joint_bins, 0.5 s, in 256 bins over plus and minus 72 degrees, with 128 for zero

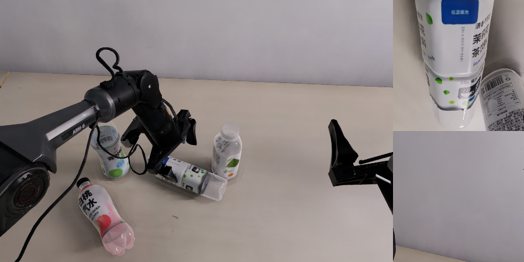R joints 3 44 -26 -22 -17 12, 284 -260 353, 98 18 8, 17 -97 15, 98. L joints -27 123 -97 -24 67 -87, 363 33 106, -6 -34 -94, 94 -34 6, 99. Camera -2 -27 677, 62 4 -79, 7 -100 0

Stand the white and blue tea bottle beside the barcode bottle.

128 128 128 128 128 128 255 123 137 130 125 119 129 255
